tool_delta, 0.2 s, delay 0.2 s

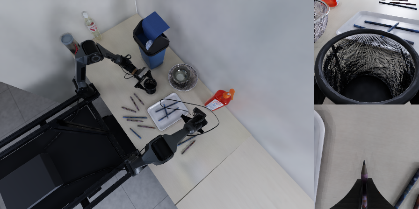R 215 856 88, 1 100 0, 75 -1 -67, 6. L -56 844 372, 72 41 -56, -61 0 -79, 86. Camera 911, 0 97 26, 100 0 0

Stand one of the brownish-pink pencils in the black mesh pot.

R502449462495524490494 L500500500500500500484
